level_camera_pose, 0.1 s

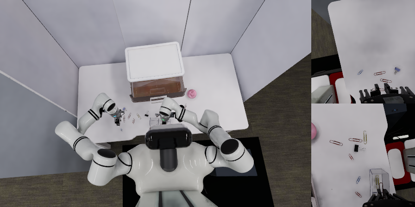R 40 1231 275, 0 100 1, -9 1 -100, 9. L -244 1186 285, 0 100 0, 7 0 100, 19. Camera 1324, -1 95 31, 100 1 0
R510808319500600501491501400009 L439796321500600500507500600019

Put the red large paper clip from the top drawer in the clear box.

R510808319500600501491501400004 L439796321500600500507500600020
